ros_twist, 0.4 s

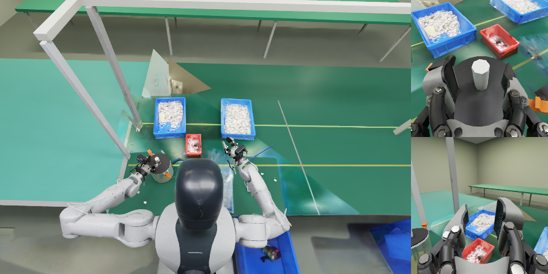R 515 -158 428, 68 61 40, 67 -74 0, 38. L 449 303 257, 87 -45 -22, -46 -89 0, 61. Camera -108 -20 1408, 55 -1 -84, 2 -100 2

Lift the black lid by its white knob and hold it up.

right_twist: {linear: {x: 0.000, y: 0.000, z: 0.000}, angular: {x: 0.00, y: 0.00, z: 0.00}}
right_gripper: {position: 0.038}
left_twist: {linear: {x: 0.011, y: -0.005, z: -0.015}, angular: {x: 0.00, y: -0.01, z: 0.02}}
left_gripper: {position: 0.060}
